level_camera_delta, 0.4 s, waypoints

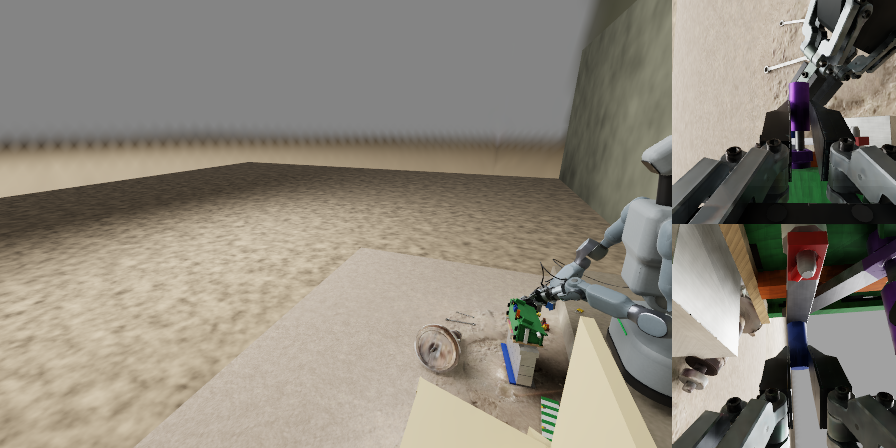R 984 978 1684, -92 2 -39, -3 -100 1, 12. L 1031 929 1664, -42 62 66, 67 71 -23, 12. Camera 1219, 0 28 96, 100 0 0

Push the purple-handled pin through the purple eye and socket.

R500500500499501500488 L496500492501501499488
